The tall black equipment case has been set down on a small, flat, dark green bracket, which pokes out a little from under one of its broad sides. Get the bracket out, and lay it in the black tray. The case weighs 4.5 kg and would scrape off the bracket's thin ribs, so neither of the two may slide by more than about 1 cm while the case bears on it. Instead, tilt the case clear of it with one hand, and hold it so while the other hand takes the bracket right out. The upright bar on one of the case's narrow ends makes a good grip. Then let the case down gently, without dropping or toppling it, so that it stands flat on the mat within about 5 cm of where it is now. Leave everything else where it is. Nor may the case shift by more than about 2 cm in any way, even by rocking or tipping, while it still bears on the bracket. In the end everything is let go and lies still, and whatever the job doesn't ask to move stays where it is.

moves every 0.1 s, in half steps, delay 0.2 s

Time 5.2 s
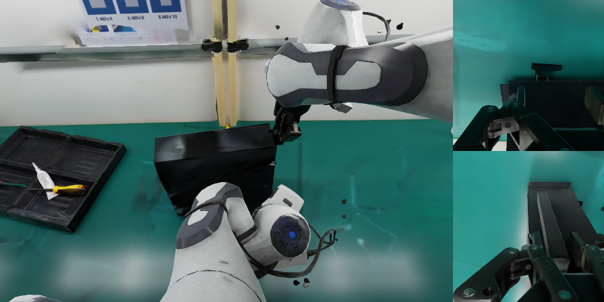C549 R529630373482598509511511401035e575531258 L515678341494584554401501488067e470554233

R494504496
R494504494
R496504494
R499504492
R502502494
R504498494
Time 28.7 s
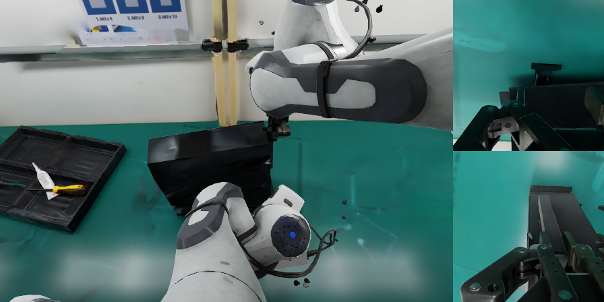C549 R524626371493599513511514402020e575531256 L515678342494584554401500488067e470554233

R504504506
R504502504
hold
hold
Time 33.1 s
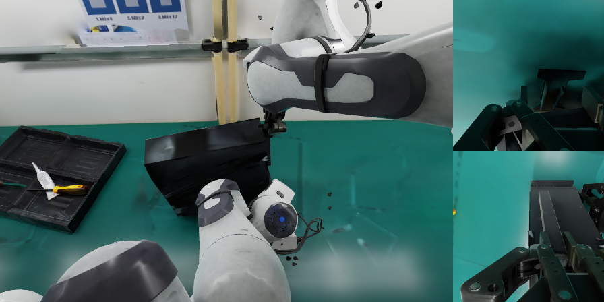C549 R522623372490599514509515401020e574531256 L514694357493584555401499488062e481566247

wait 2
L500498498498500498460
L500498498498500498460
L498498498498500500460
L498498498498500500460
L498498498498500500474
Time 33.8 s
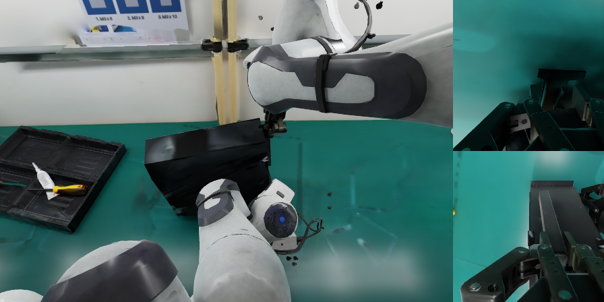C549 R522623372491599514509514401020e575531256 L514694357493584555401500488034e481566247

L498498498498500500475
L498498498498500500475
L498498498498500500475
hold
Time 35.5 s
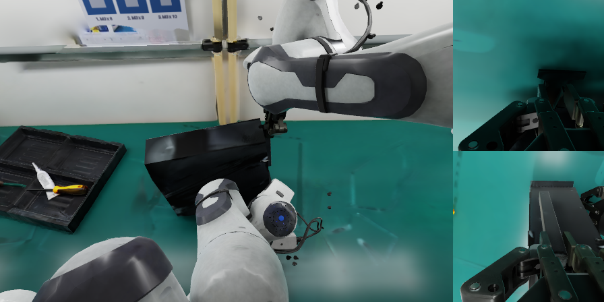C549 R522624372491599514510514402020e575531256 L514693355494584553401500489024e480565247

L508484368504496498490
L480478374494498498490
L453470389482502499490
L409454420462510500490
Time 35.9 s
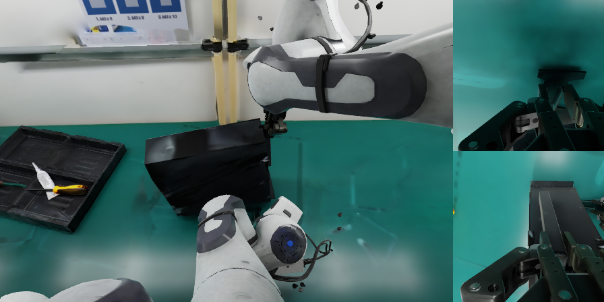C549 R522624372491599514510514402020e575531256 L517693337494585552400498492024e475560237

L375440442444516500490
L355432455430522500490
L348428456422526497490
R502502500 L346432458433524490490
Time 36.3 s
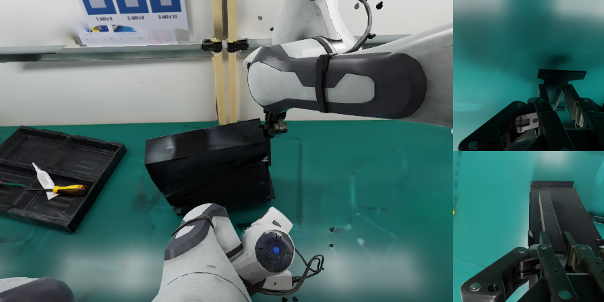C549 R522624372491599514510514402020e575531256 L504689328491591539400492497024e464550238

L346438460447522487490
R508506501 L344452464463516484490
R510510501 L344466464473514482490
R514512501 L347470478479508479490
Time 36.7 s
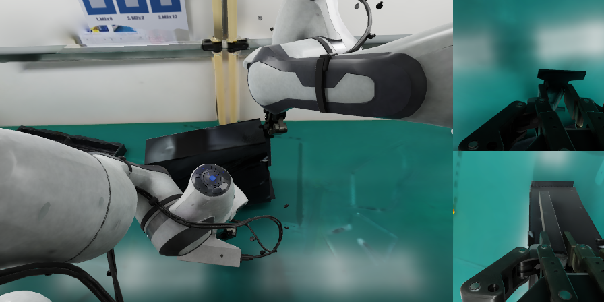C549 R522624372491599514510515402020e575531256 L474680325492599507401491514024e425534258

R516514501498502502490 L348468496483504479490
R516516501 L348466524489506481490
R516516501 L347466546495506484490
R516516501 L351466575507506484490e358556429
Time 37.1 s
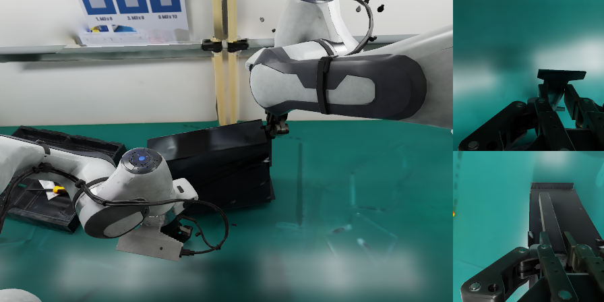C549 R523625372491599514510515402020e575531256 L452677322499600496402500519024e392535262

R516516501 L354466595517506485490e388552431
R516516501 L362466619523506487490
R516518501 L367464636525506488490
R516518503498498504490 L370468648527504490490
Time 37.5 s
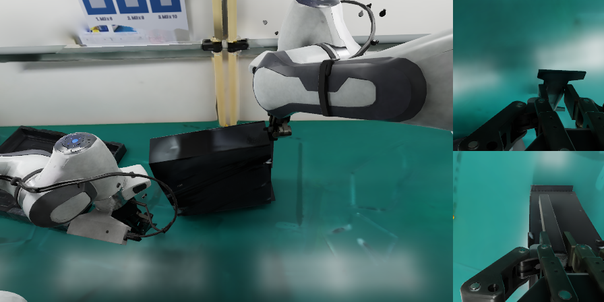C549 R525626372491599514509515402020e575531256 L430673330510600497403510524024e370542252

R516518503 L372472656529504492490
R516518503 L374476660532506494490
R514518503 L376482660536506498490
R514516503498500506490 L377486663542508501490
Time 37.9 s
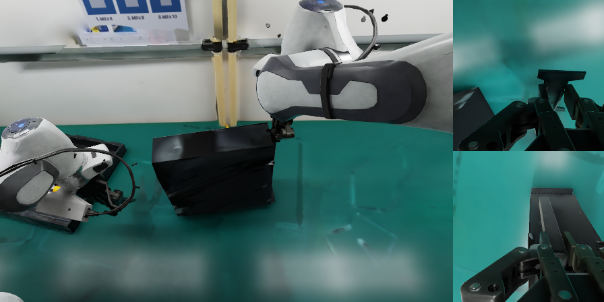C549 R527629372491599514510515402020e575531256 L409669351519598510406515530024e360550249

R512516503498500506490 L377490663544508501490
R510514501498500506490 L375492662546508501490e457556549
R508512501498500506490 L373494664546508501490e451568551
R504508500496500506490 L371502664546508501490
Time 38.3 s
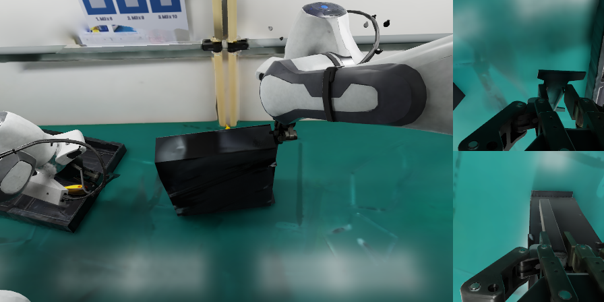C549 R529630372491599514510515402020e575531257 L394669369521594526408511537024e354556252

R502506500496500506490 L371508664544508501490
R500504500496500506490 L384520651532506500490
R500504500496500506490 L395532640522502499490e458604569
R500504500496500506490 L412534621514498501490e474588568
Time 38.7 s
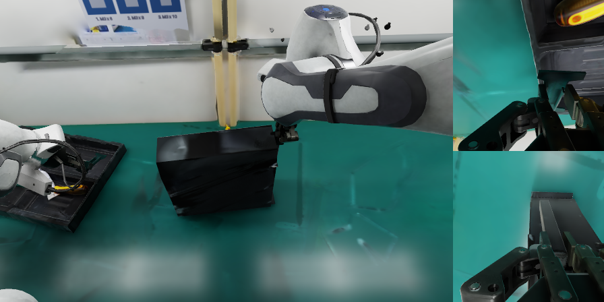C549 R530631372491599514510515402020e575531257 L377672388524587542410504543024e347566259

R500504500498502506490 L423528605510496503490
L441510584508496504490
L448496565506496506490
R496498500 L455484545504496506490
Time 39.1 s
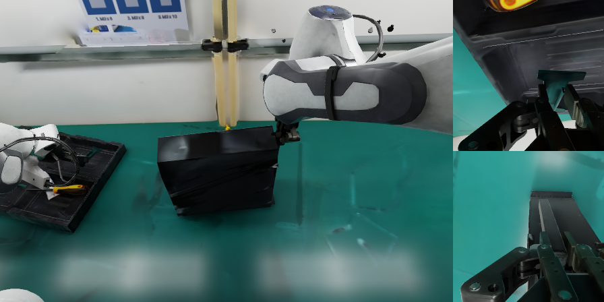C549 R530632372489598513511515402020e575531257 L368680402527584547411504545024e341580267

R496498500 L460476532504496506490
R496498500 L464472524502496506490
R496498500 L469472520502496506490
R496498500 L473470520502496506490
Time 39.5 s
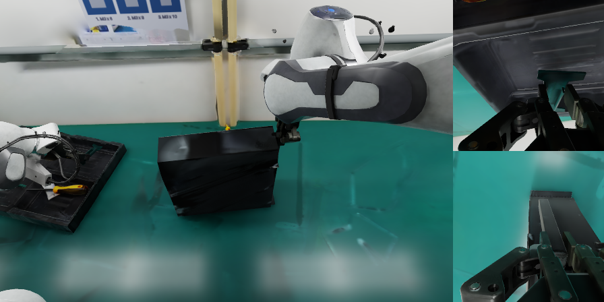C549 R530632372489598513511514402020e575531257 L365683406527584547411503545024e340585270

R496498500 L473470520504494506490
R496498500 L477472519502496506490
R496498500 L483478511
R496498500 L492486503
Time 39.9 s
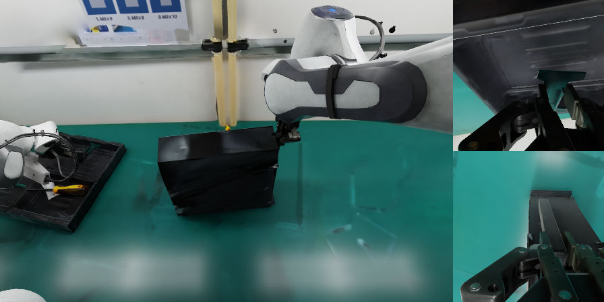C549 R530632372488598513510514402020e575531257 L363681408526584548411502545024e340585270

R496498500 L496494498
R496498502 L498498494
R496498502 L497500492
R496498500 L497502492
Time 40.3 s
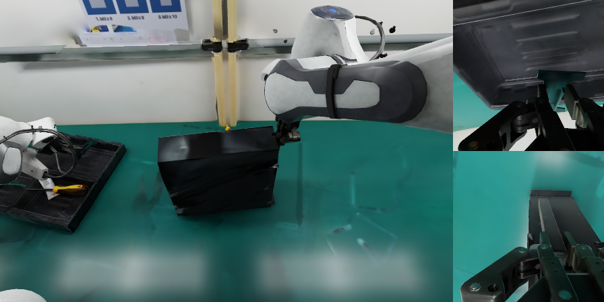C549 R530632372488598513510514402020e575531257 L362679410525583549410500544024e340584271

R496498500 L499502492
R496498502 L501504492
R496498502 L504504494
R496498502 L504502496
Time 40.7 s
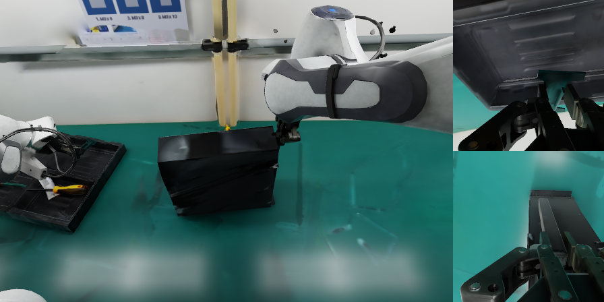C549 R530632372488598513510514402020e575531257 L361679410524584549410500544024e341583271

R496498500 L504500498
hold
hold
hold
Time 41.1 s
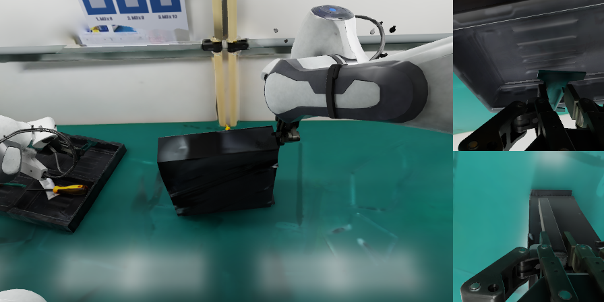C549 R530632372488598513509514401020e575531257 L361679409524585548410500544024e341583271

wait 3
R506508500 L500508500
R512514501 L498516496
R518522499498500498490 L499532492
R522528497496500496490 L499544490
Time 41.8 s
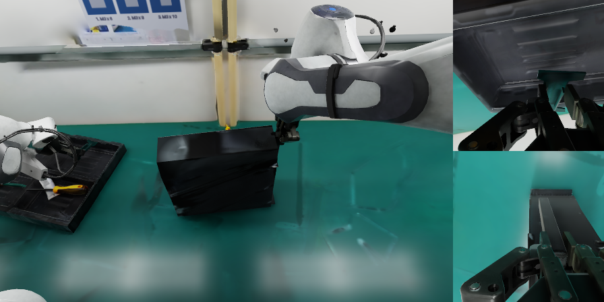C549 R530631372488598513509514401020e576531257 L361679409524584548410500544024e341583271

R524528498 L500548494
R522528497 L502550498
R522528497496500496490 L504544502
R524530498496500496490 L506542506
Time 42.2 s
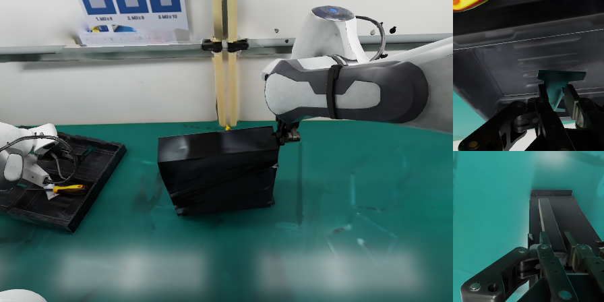C549 R530632372488598513508514401020e576531257 L360685406523585548409501542024e341583271

R530538496494500494536 L507536510
R538548494493500492536 L507532512506504500490
R564546502494500494536 L507526514506502498490
R594552500492498494526 L505524514506502498490
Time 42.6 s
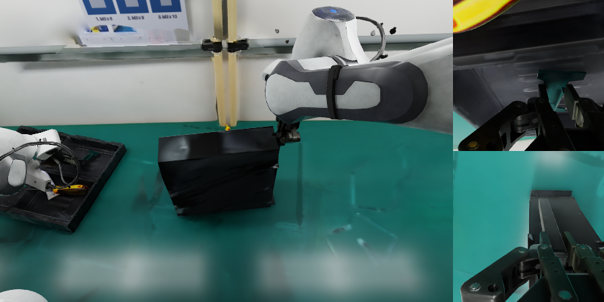C549 R530631373488598514508515401024e576531257 L360689405523585547409501542024e341584273

R613550491490498493513 L507520516506502498490
R620544480488494495500 L507518516506502498490
R608528473488492495500 L509516517506502498490
R592520464486490495500 L509516517504504498490
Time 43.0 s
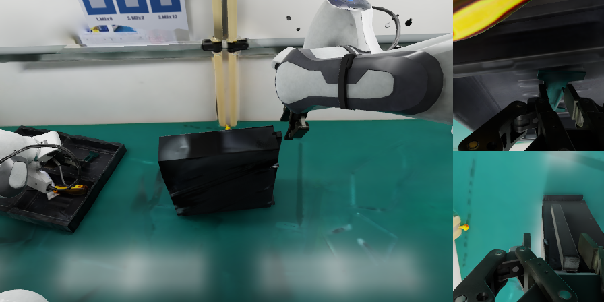C549 R536627378487597519505520402055e577531256 L360691405523585547409501542024e341584273

R575516457484490493500 L509516517
R563518456483490491500 L509516517
R555528459483490491500 L509514517
R551540461481490489500 L509514515
